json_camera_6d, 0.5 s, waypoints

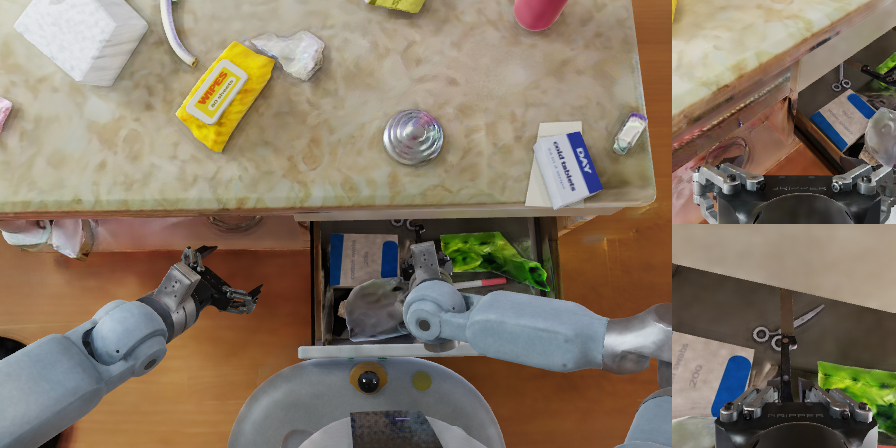R 176 57 1268, 8 -27 96, 97 -19 -13, 20. L -166 72 1099, 36 -27 89, 78 61 -14, 103. Camera 1426, 0 -21 -98
{"right": {"position": [0.176, 0.057, 1.268], "rotation": [-0.214, -0.946, -0.245, 0.974, -0.187, -0.128], "gripper": 0.020}, "left": {"position": [-0.166, 0.072, 1.099], "rotation": [0.510, -0.745, -0.429, 0.780, 0.611, -0.136], "gripper": 0.103}}

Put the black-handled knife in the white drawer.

{"right": {"position": [0.176, 0.049, 1.327], "rotation": [-0.153, -0.959, -0.240, 0.981, -0.118, -0.151], "gripper": 0.000}, "left": {"position": [-0.166, 0.072, 1.099], "rotation": [0.520, -0.738, -0.430, 0.774, 0.620, -0.128], "gripper": 0.103}}
